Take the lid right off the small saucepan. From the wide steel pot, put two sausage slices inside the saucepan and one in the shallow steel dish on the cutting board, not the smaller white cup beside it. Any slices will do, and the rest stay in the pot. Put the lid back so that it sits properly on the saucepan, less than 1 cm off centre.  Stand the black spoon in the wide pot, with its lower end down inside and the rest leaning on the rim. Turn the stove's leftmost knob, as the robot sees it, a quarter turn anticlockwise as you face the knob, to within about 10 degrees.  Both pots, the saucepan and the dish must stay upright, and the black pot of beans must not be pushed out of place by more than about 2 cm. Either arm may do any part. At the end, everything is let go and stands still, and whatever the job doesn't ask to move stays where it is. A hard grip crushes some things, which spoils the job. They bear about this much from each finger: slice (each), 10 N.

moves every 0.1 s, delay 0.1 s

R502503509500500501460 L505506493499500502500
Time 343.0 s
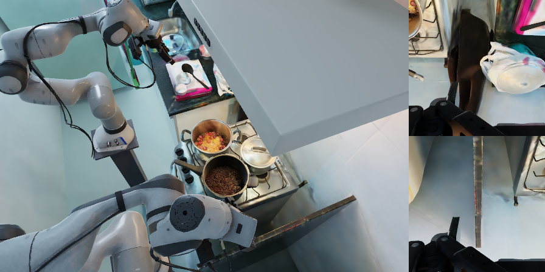C556 R531696302545588516464501593087e386653263 L459695491547587516465501594087e323652426

R505507518499500502460 L510511487499500503500
R508510526499500503461 L515515481499500505500
R509509526499500503471 L515514482498500505500
R508508526499500503481 L514514482498500505500
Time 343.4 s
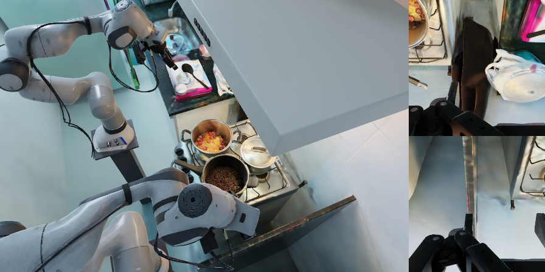C556 R533700310542589515463501593054e391648264 L463701485541590515465501594087e326649428

R507508527499500503491 L514514482498500504500
R507509527499500503500 L515515481499499504500
R508509526499501503500 L515515481498499504500
R508509526499501503500 L515514481498500505500
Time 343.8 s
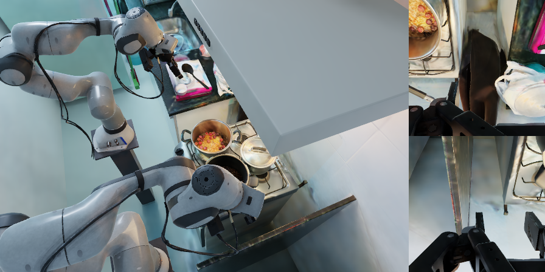C556 R536704321538592513464501593045e400640267 L469707477535593513464501593087e332643431

R508509526499500503500 L515514481498500505500
R507508526500500503500 L515514481499500505500
R507508526499500503500 L515515481499500504500
R507509527499500503500 L514514482498500504500
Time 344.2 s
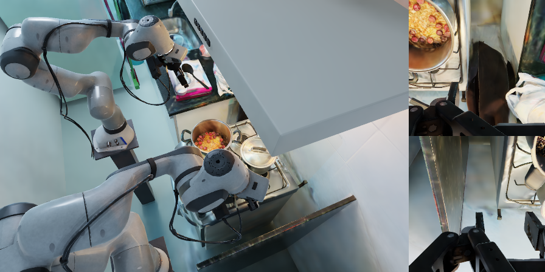C556 R538708331534593512464501593045e409634271 L475714469528595510465500594087e341637434

R508510527499500503500 L514515482498500505500
R508509526499500503500 L515514481498499505500
R508509526499501503500 L516514480498499505500
R507508527499500503500 L515514481498500504500
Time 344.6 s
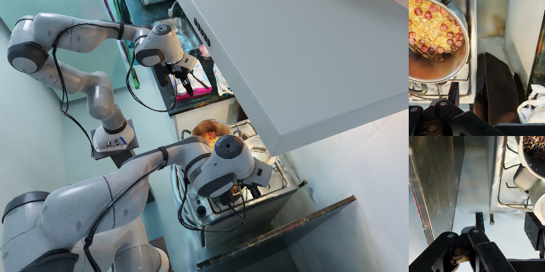C556 R541712342529595510464501593045e419630277 L480720461521598508464500593087e351632436

R507509527499500503500 L515515482498500504500
R508509526499500503500 L515515481498500505500
R508509526499500503500 L515515480499500505500
R508509525499501503500 L515514481499500505500
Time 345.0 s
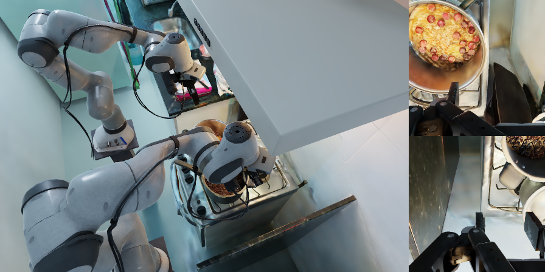C556 R544716353525596509463501593045e430627282 L486727454514599505464500593087e362628438

R507509525499501503500 L514514482498500505500
R507509525498500503500 L515514482498499505500
R508509526498500503500 L515515481498499505500
R508509526499500504500 L514515480498500505500
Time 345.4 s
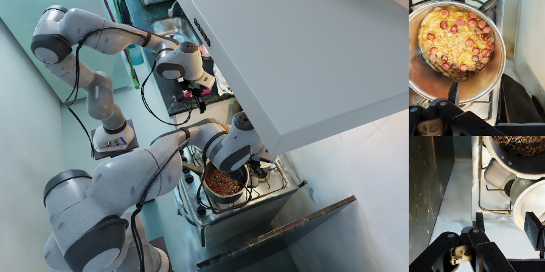C556 R547721363521598507464501593045e441626288 L492733446507600503464500593087e375626440

R508509525499500504500 L514514481498500505500
R508509525498500503500 L513513483499500504500
R507508526498500503500 L512512484499500504500
R506509527499501503500 L506506492
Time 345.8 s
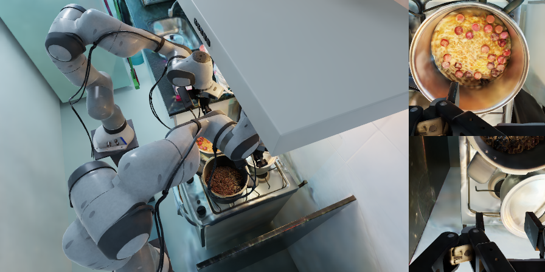C556 R549725374516599506463500593045e452627294 L497739439501600500464500593087e385626442

R508509525499501503500 L503500498
R507509525498500503500 L499498501
R507509526498500503500
R508508526499500503500
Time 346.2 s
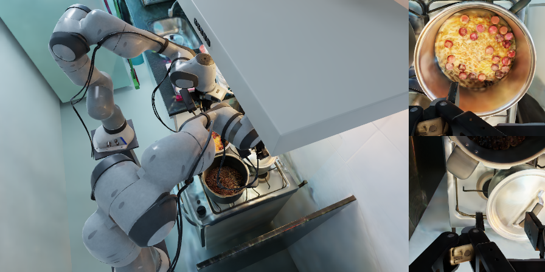C556 R552729385511599504464500593045e463630300 L498740438500600500464500593087e388626442

R508509526499500503500
R508509525498500503500
R507509526498500503500
R507508526499500503500
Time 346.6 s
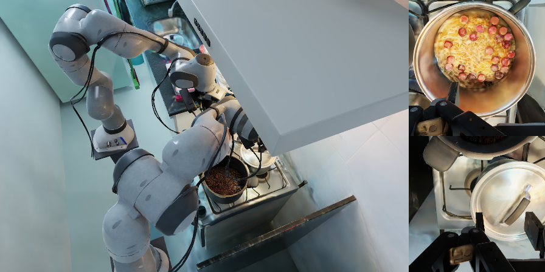C556 R555733395507600502464500593045e473636306 L498740438500600500464500593087e388626442

R507508525499500503500
R505504515
R504504513499501502500
R504504512
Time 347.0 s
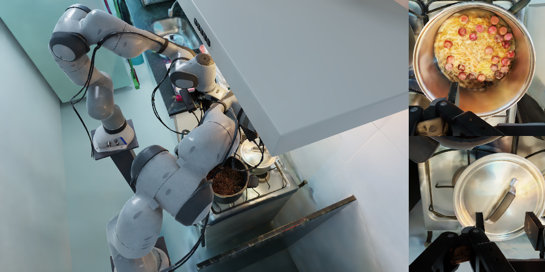C556 R557736402503600502464500593045e480641312 L498740438500600500464500593087e388626442

R504505516499500502500
R503505512
R503502508
R502501506499500500500
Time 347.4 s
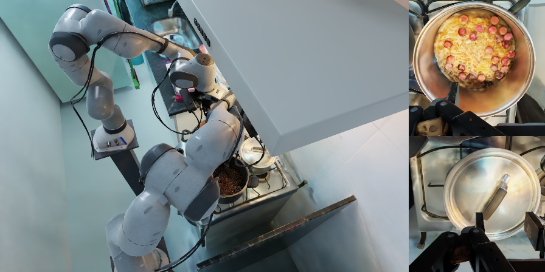C556 R558737407502600501464500593045e484645315 L498740438500600500464500593087e388626442

R502502507
R503502507499500501500
R503503507
R502503507
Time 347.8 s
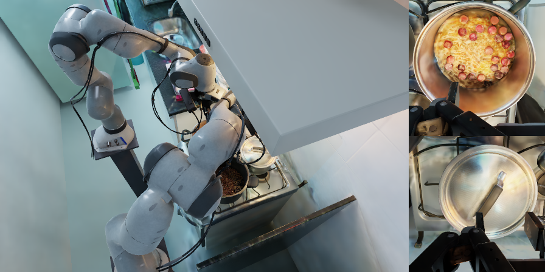C556 R559739410500600500464500593045e485647317 L498740438500600500464500593087e388626442

R501501505
hold
hold
hold
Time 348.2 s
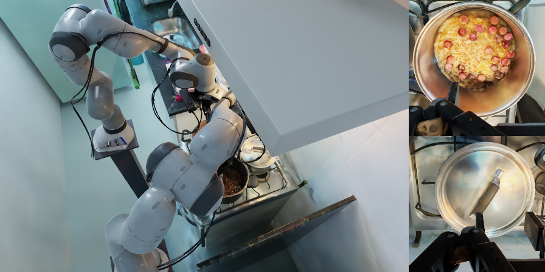C556 R560739411500600500464500593045e486648318 L498740438500600500464500593087e388626442

hold
hold
R501509500500506501500 L501508497500499500460
R503518499500512501500 L502517495500498500460
R505525500500514500500 L503525493500497500460
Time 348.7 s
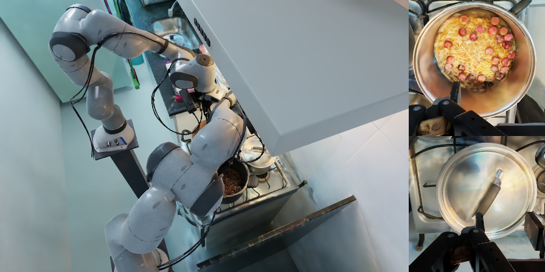C556 R560742411499600499472500596045e487649319 L497743437500600500462500593074e389627442

R505525501500515500500 L503526493500497500460
R503523501500516500500 L503525492500497500461
R504524501501516500500 L503525492500497500471
R504525500501516499500 L503526494500497500480
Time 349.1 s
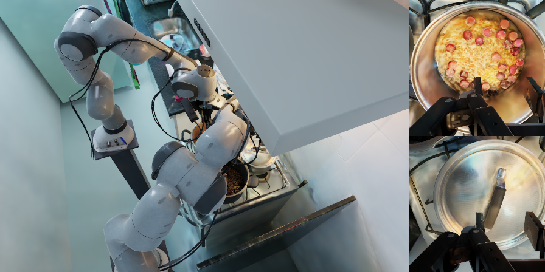C556 R562753411500600499496501600045e489653321 L498753434500600500458500591036e396628443

R504525500500516500500 L502526495500498500490
R503521501500514500500 L502525495500498500500
R504519502501512500500 L502526495500497500500
R503510501501507500500 L502526497
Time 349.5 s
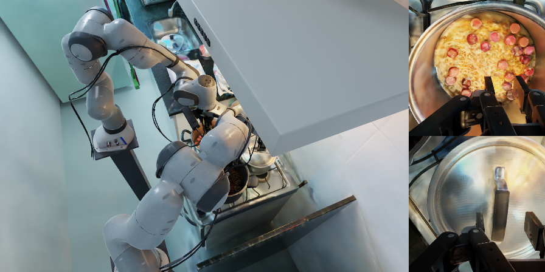C556 R564762410500600499517501598045e491655324 L499764432500600500454500589025e404630444

R501503500 L502527498500498499500
R499497501 L502526498
R499498500 L501526499500498500500
L501526500500497501500
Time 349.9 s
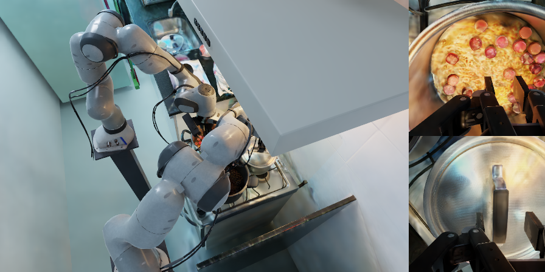C556 R564763411500600500519500598045e491656324 L499775431500600500452500588025e412632446

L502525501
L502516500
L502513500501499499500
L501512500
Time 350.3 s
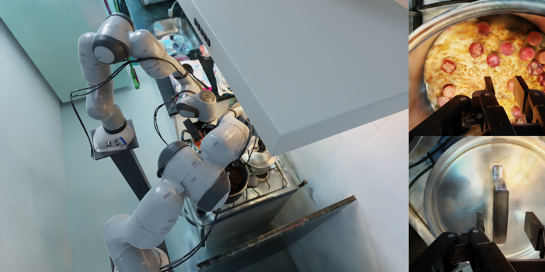C556 R564763410500600500519500598045e491656324 L499782431500600500450500587025e418636447

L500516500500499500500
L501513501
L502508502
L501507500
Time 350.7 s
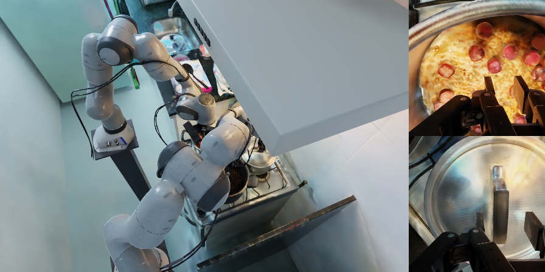C556 R564763410499600500519500598045e491656324 L499787431500600500449500586025e422637447

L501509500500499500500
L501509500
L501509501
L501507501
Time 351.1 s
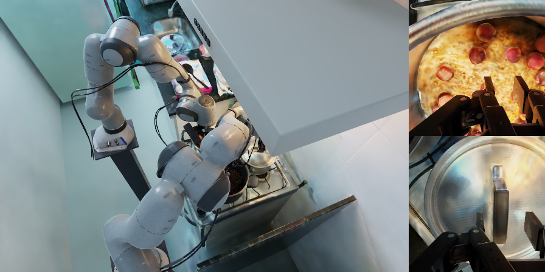C556 R564763410499600500519500598045e491656324 L499790431500600500449500586025e424639447

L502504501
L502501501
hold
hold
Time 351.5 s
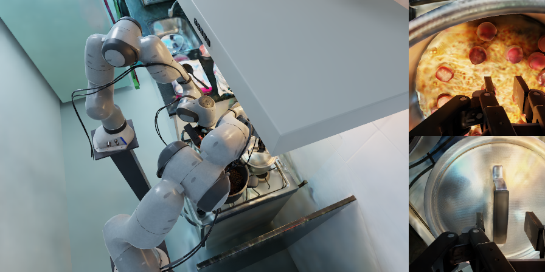C556 R564763410499600500519500598045e491656324 L499791431500600499449501586025e425639448

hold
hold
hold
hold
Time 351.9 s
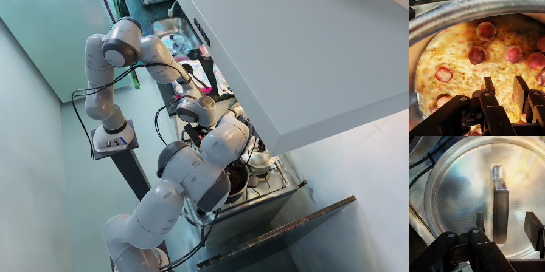C556 R564763410499600500519500598045e491656324 L499791432500600500449500586025e425640448

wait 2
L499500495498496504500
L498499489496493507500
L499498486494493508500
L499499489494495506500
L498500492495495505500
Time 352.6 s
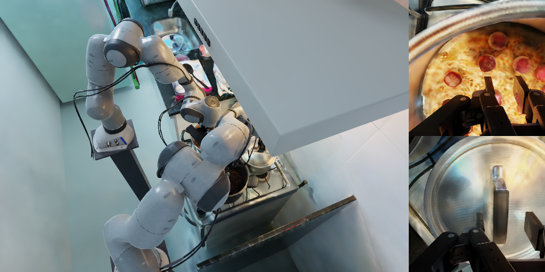C556 R564763410499600500519500598045e491656324 L499791427491599493440500580025e426641448

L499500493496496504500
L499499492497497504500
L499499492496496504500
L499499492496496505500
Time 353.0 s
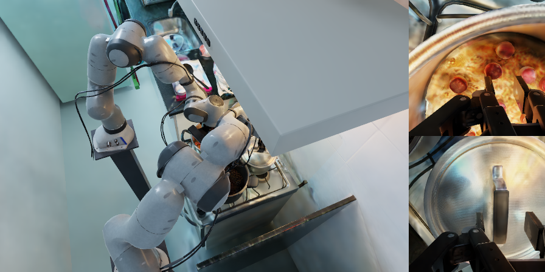C556 R564763410499600500519500598045e491656324 L498791425485598488436499577025e428642449

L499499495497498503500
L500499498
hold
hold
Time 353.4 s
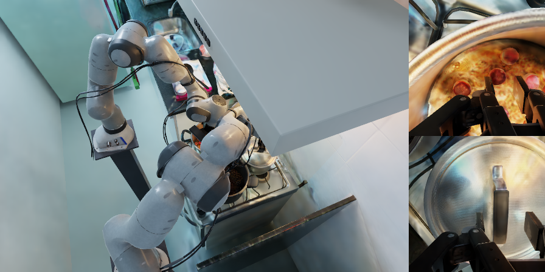C556 R564763410499600500519500598045e491656324 L498791424483597486434499575025e429642450

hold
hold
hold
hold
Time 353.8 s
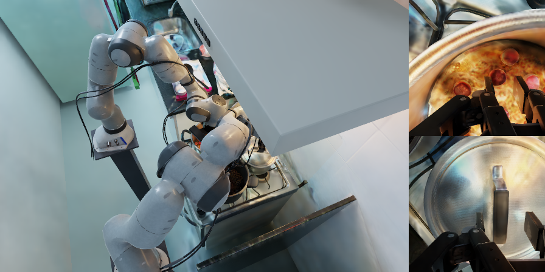C556 R564763410499600500519500598045e491656324 L498791424483597485434500575025e429642450

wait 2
R500503500 L500502499501500499500
R500506500 L499505498
R501508500500499500500 L499507499502500498500
R502508500 L500507500502500498500
R502507499 L500507501502500498500
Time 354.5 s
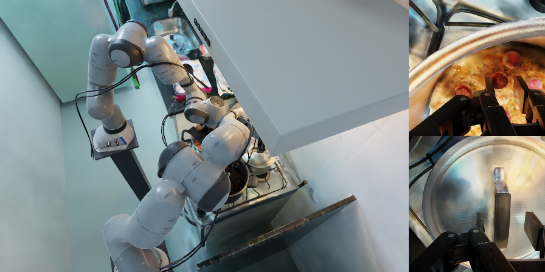C556 R564765410499600500518500598045e492657324 L497793423485598487434500575025e429643449

R502507499500499499500 L500507500502500498500
R502507499 L501508501
R502507500 L500509501
R501504500 L501507501
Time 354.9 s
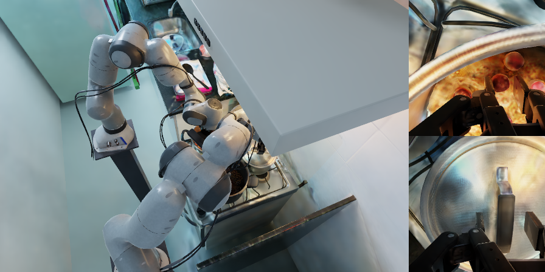C556 R564768410500600500517500598045e492657324 L497795423487598488434501575025e430643449

R501502500 L502505501
L502504500
L501505501
L501506501
